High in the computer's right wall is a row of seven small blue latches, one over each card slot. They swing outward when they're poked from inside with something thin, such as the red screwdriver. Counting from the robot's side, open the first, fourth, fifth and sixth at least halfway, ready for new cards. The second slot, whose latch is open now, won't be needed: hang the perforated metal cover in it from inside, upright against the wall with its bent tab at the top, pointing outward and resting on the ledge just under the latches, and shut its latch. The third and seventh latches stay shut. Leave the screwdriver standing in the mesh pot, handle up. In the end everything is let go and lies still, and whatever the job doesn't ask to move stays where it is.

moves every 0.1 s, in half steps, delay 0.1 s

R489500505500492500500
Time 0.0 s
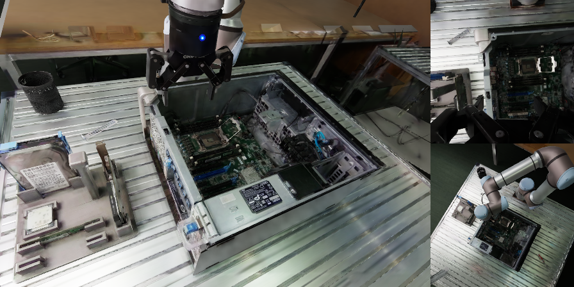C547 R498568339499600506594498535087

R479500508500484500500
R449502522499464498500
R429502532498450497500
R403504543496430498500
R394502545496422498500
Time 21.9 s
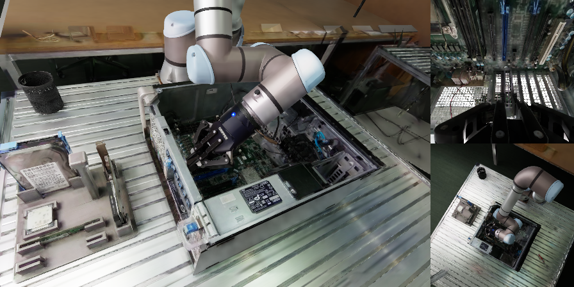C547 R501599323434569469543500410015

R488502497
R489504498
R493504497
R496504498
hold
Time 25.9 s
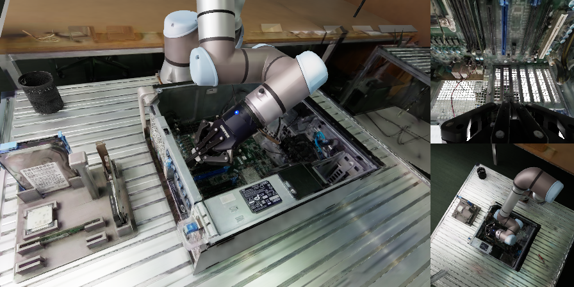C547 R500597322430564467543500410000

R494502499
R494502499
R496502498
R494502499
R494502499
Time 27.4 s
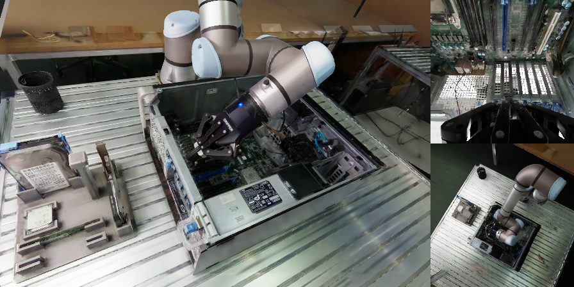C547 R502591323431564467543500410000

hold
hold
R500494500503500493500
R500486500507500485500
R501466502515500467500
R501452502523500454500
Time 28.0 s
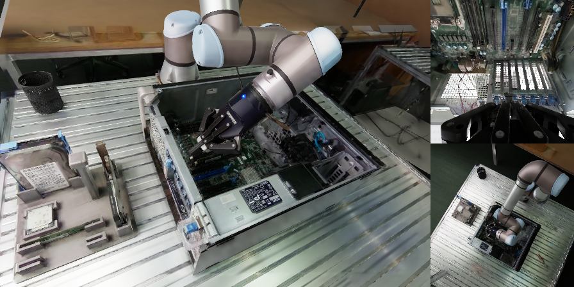C547 R503588323435569469543500410000

R494442499530500436500
R489442495533500429500
R472456488534502424500
R463470483535502425500
R448490476535500425500
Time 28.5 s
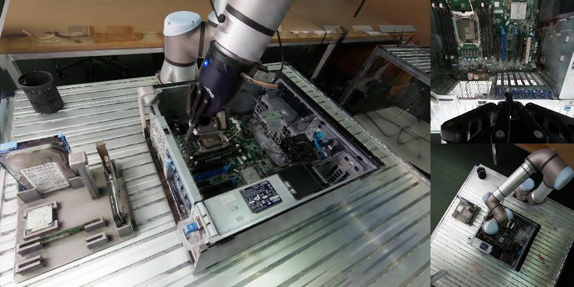C547 R500577323478597490543500410000

R443498472535500425500
R448516476529500434500
R458526479526500444500
R477544489517500463500
R487554492513500473500
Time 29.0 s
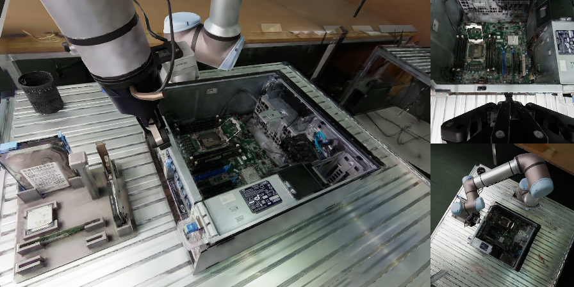C547 R489579318528595514543500410000

R500556500506500488500
R500552500504500492500
R503542500
R503534500
R505524504
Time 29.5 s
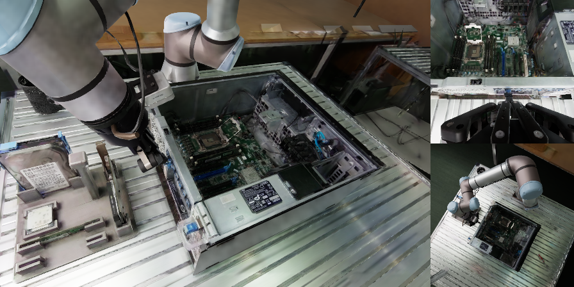C547 R488590317537591518543500410000

R508516504
R508510504
R506504501
R504504502
hold
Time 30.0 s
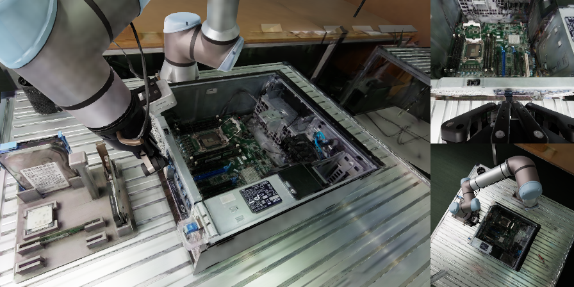C547 R489592318537591518543500410000

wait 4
R503500500
R504500502
R504500502
hold
R503498500
R504498502
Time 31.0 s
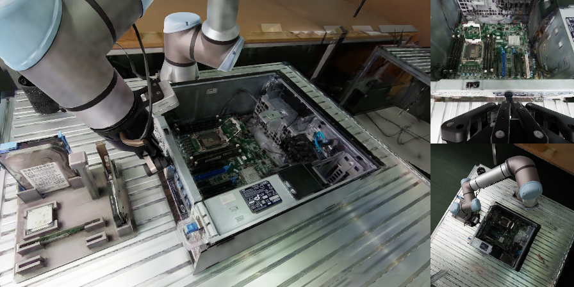C547 R490593318537591518543500410000

R507498503
R504500502
R500500500
hold
R499500498
hold
R481480491
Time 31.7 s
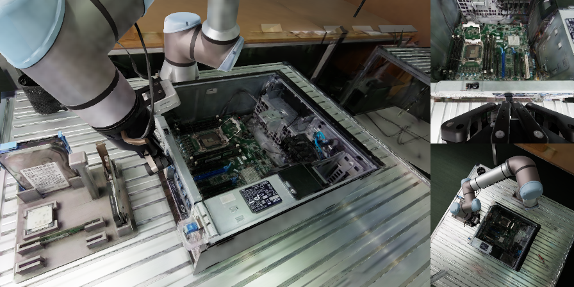C547 R491592318537591518543500410000

R467460485
R467434485
R483426493
R494446499
R497476500
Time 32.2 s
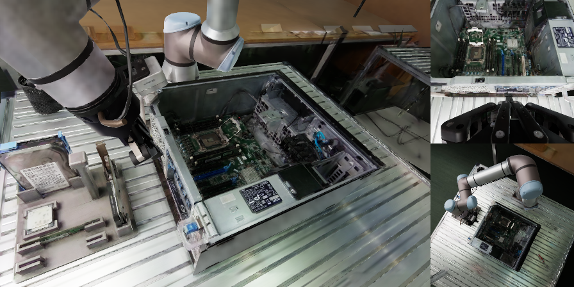C547 R486581316538591518543500410000

hold
hold
R497486500500500503540
R497474500498502504540
R509450506497504507540
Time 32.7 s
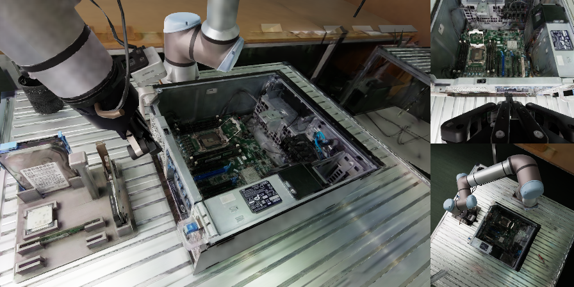C547 R486579316537591518543500409007

R523436511496506508528
R556438526497506512515
R579452537495506514500
R609476552496506515500
R620490556495508514500
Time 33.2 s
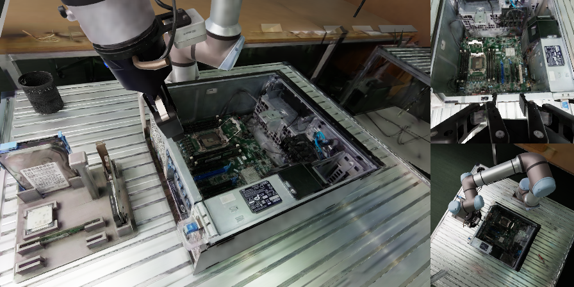C547 R497567321530594513538501408041

R629498562495508514500
R627498563495508514500
R626498562495508516500
R629498562495508516500
R629498562496508515500
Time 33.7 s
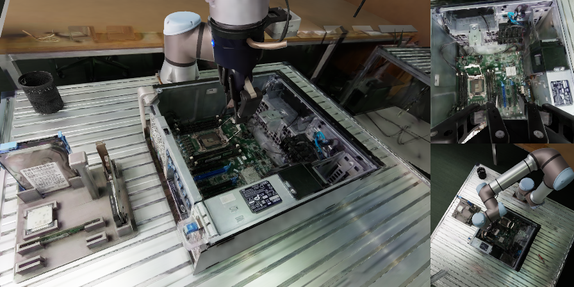C547 R525566334520598508532501405041

R628498560495508514500
R626500562495508514500
R626498562493508515500
R627498563496508515500
R629498559495508514500
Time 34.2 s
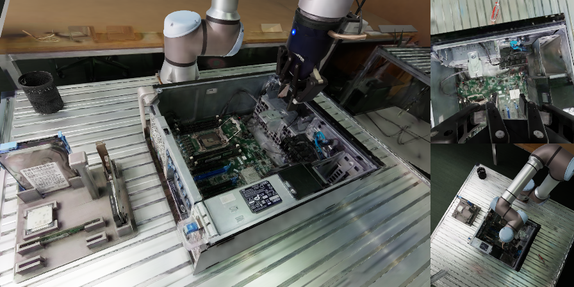C547 R554566349509600503526501404041

R629498559497508512500
R629498559495508511500
R628498560497512510500
R629498562497514507500
R628498560500516503500
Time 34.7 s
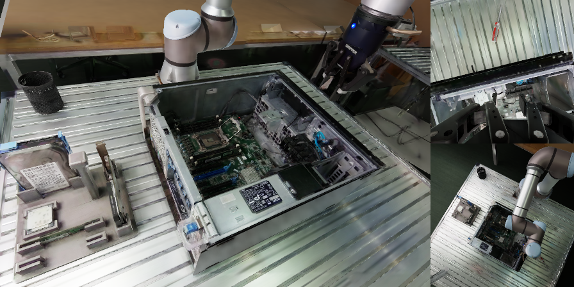C547 R584566362500600500519500402041

R631498561500516500500
R629500562500516500500
R629498562500516500500
R614516555501516502500
R600534546501516502500
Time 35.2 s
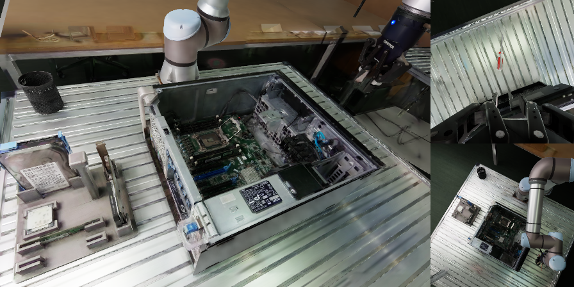C547 R613565376500600500506500400041

R569574534501512502500
R548598522500508500500
R523626511
R515636507
R506632505
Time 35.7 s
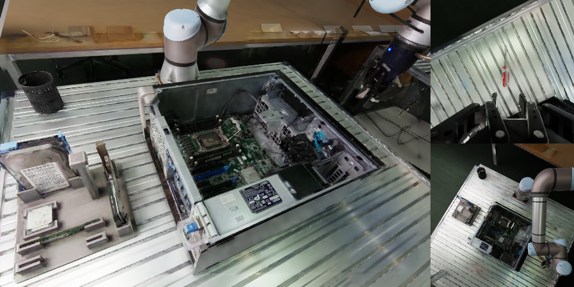C547 R626584382499600500499500400041

R506622505
R502598503
R501580502
R498550501
R500534500
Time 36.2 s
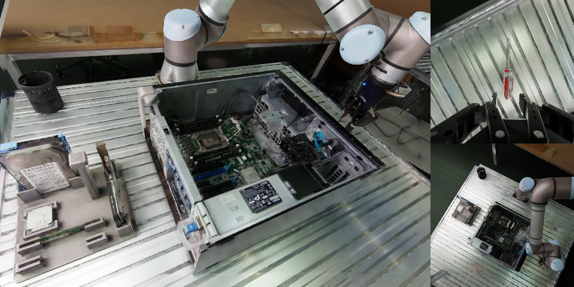C547 R627607383499600500499500400041

R500516500
R500508500
hold
hold
R502510499
R503518498
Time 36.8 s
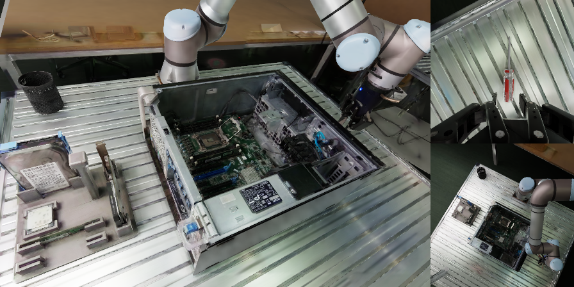C547 R627610383499600500499500400041

R506536495500502500500
R508548494
R505550494500504500500
R504544495
R500536497
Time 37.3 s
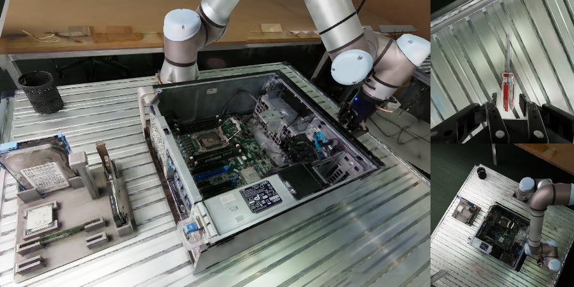C547 R628619382499600500498500400041

R500534500
R500524500
R500518500
R502508499
hold
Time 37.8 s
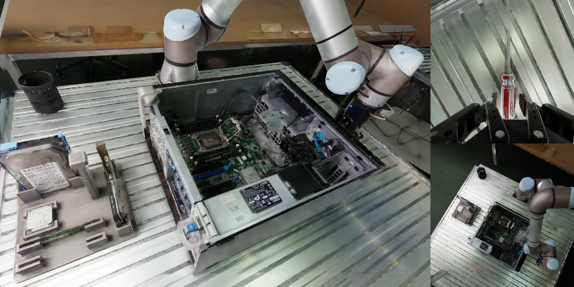C547 R628625382499600500497500400041

hold
hold
hold
R500498500500500500460
R500500500500500500460
R500500500500500500460
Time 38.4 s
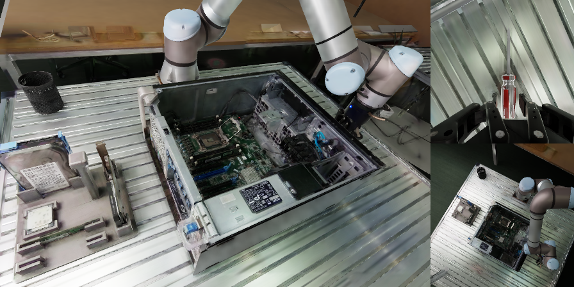C547 R628625382499600500497500400033

R500500500500500500474
R500500500500500500474
R500500500500500500474
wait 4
R500486500
R500474500
R500436500
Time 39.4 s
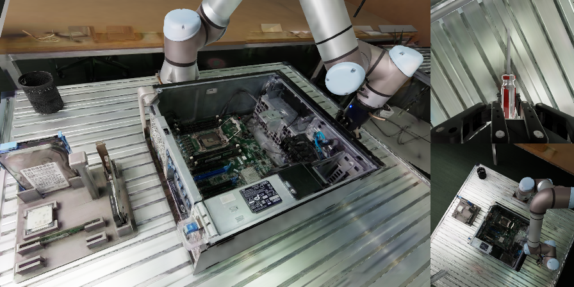C547 R628624382499600500497500400026

R502410499
R502378499
R500366500
R501356502
R501356502499502498490
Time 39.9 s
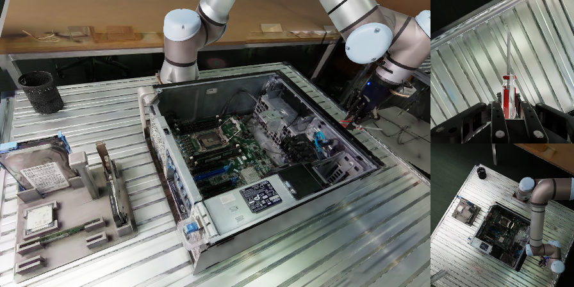C547 R628601381499600500497500400026

R498362501499516498490
R494364499499530498490
R474388492500554500490
R453408482500568500490
R416448469500582500490
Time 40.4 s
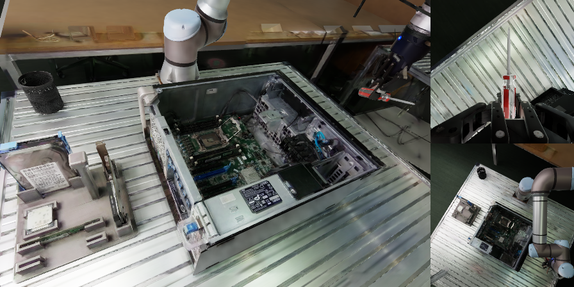C547 R626573381499600500475500403026

R394470463500584500490
R375492457500586500490
R374494456500586500490
R371496455500586500490
R371498455500586500490
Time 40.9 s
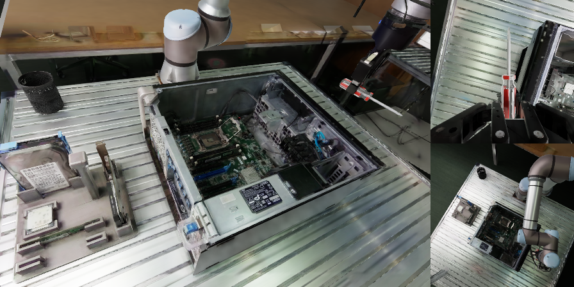C547 R601567372499600501420500440026

R371498455500586500490
R371498455500586500490
R371498455502588499490
R371498458503586498490
R372498457503586498490
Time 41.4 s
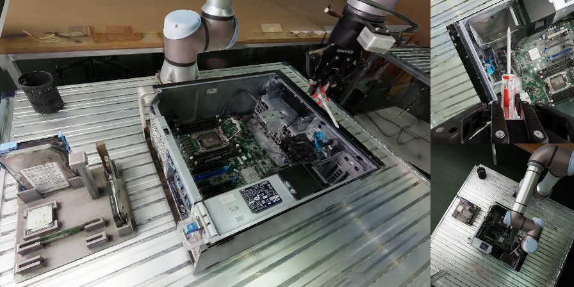C547 R572567361500600502400500504026

R371498458504586499490
R371498455504588499490
R369498456504586499490
R385508460502576499490
R395518465502568499490
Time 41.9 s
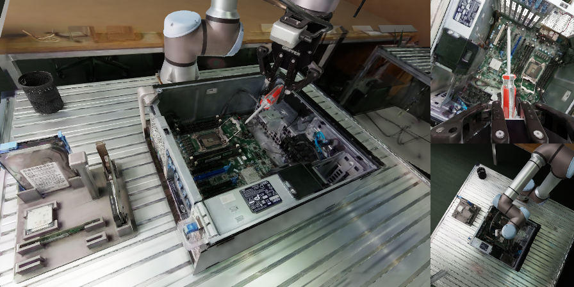C547 R543566351503600503425500566026

R427540474502546499490
R444554481502530499490
R470574490502510499490
R477582492
R485578493
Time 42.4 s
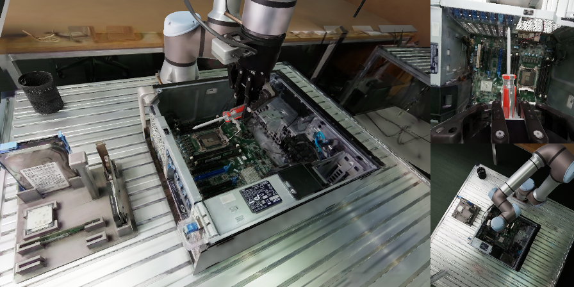C547 R528577346505600503447500585026

R486570495
R490548497
R494534499
R497514500
R498508501
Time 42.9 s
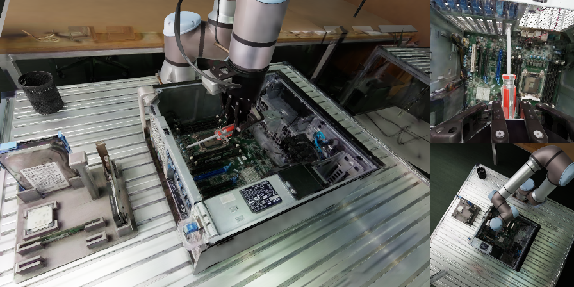C547 R526589345505600503447500585026

hold
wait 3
R489504495
R480506492
R465508486
R458510483
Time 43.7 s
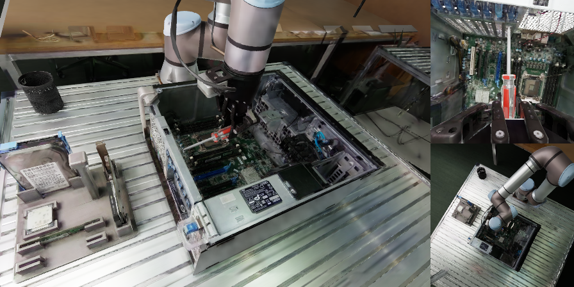C547 R524590344505600503446500584026

R463508483
R473506487
R488502494
R495500496
R510498503
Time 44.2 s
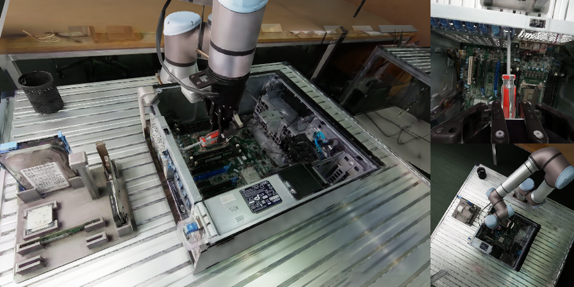C547 R518592341505600504446500584026

R519496509
R537494503
R546492496
R545494467
R538498447
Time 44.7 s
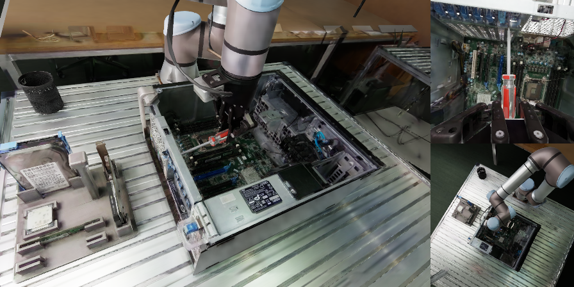C547 R524591341505600503446500584026

R525502435
R518502443
R494502457
R479504471
R473504483
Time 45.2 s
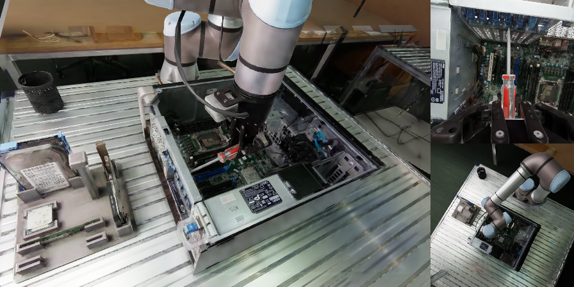C547 R527591330505600503446500584026

R479504488
R490502493
R495502496
R508500504
R517496507
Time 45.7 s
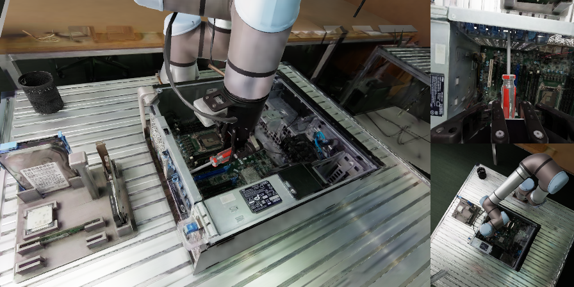C547 R524591328505600503446500584026

R535494507
R544492503
R531494485
R513498473
R487504472
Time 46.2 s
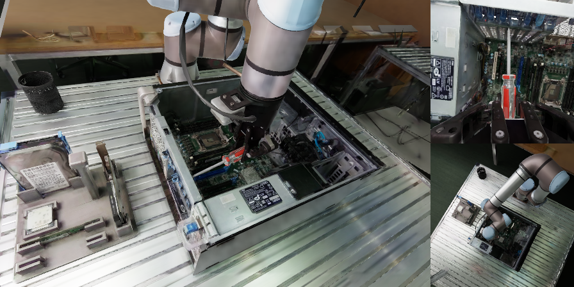C547 R530590327505600503446500584026

R475506479
R473506487
R480504490
R491500494
R495500496
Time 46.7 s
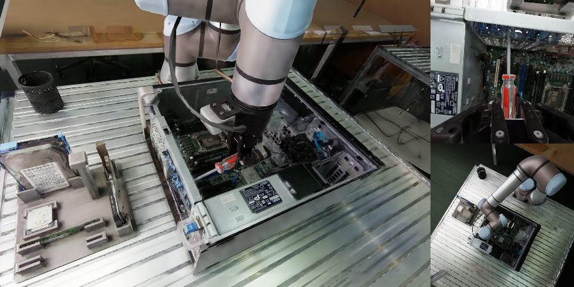C547 R526591323505600503446500584026

R510498503
R517498507
R535494507
R541492502
R532494487
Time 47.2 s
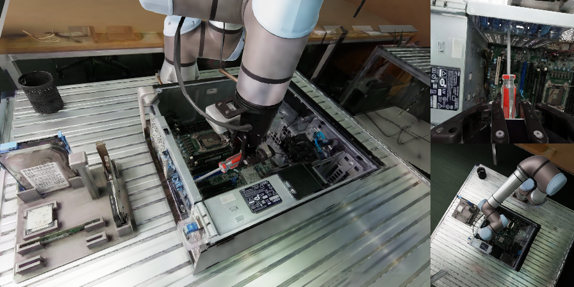C547 R530591324505600503446500584026

R514500472
R489502471
R475504476
R471504487
R480504490
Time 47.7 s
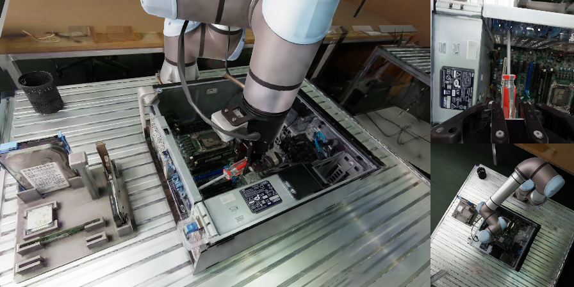C547 R530591319505600503446500584026

R491502494
R496502498
R511498505
R521496509
R532482524
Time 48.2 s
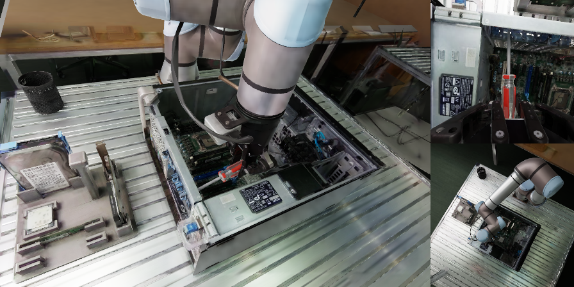C547 R529591319505600503446500584026

R533470535
R521464536
R508468529
R501482514
R500492507
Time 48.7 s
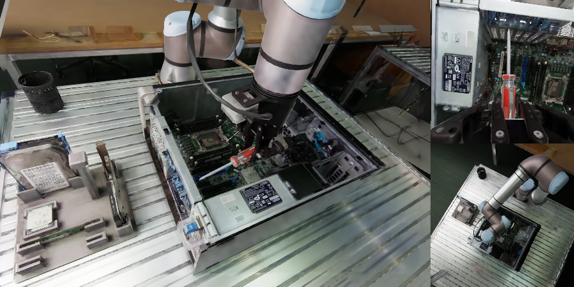C547 R534585324505600503446500584026

hold
hold
R501488502
R501476502
R500440500
R500414497
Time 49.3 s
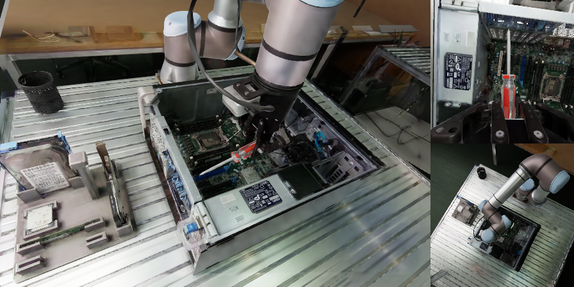C547 R534582325505600504446499584026

R497384500502502496490
R496374501505502494490
R474386512506502488490
R454408521508502487490
R418446540508504484490
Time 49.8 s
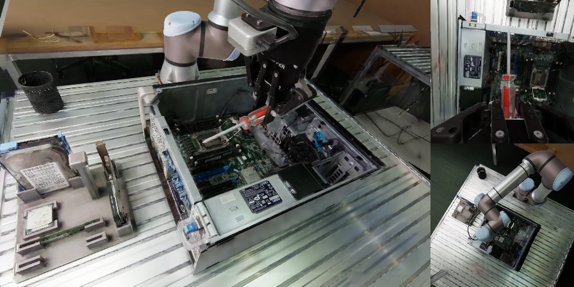C547 R531558326510599507447499585026

R401466547510504483490
R382484556509504481490
R379488558509502481490
R377490559509504481490
R377492559510504483490
